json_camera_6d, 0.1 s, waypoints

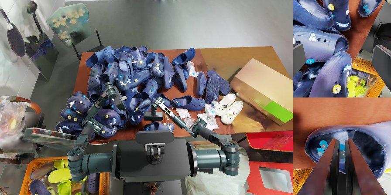R 53 208 1453, 0 51 86, 100 3 -2, 5. L -181 55 1263, 16 45 88, 40 79 -47, 78. Camera 1459, -1 -52 -86
{"right": {"position": [0.053, 0.208, 1.453], "rotation": [0.033, -0.859, 0.510, 0.999, 0.028, -0.016], "gripper": 0.005}, "left": {"position": [-0.181, 0.055, 1.263], "rotation": [0.904, -0.424, 0.055, 0.397, 0.785, -0.475], "gripper": 0.078}}

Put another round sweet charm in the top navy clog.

{"right": {"position": [0.037, 0.240, 1.474], "rotation": [0.026, -0.857, 0.515, 1.000, 0.016, -0.024], "gripper": 0.000}, "left": {"position": [-0.181, 0.055, 1.264], "rotation": [0.907, -0.419, 0.048, 0.389, 0.785, -0.483], "gripper": 0.078}}
